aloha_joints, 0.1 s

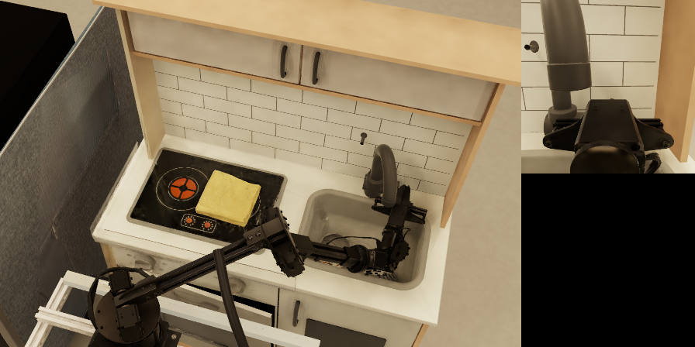R joints -52 69 -32 123 69 -139, 429 -354 59, 99 -1 11, -1 -100 1, 1. Camera -333 -337 1066, 56 20 -80, 34 -94 0
[-0.913, 1.211, -0.555, 2.142, 1.196, -2.422, 0.02]

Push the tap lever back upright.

[-0.899, 1.210, -0.562, 2.127, 1.200, -2.402, 0.28]
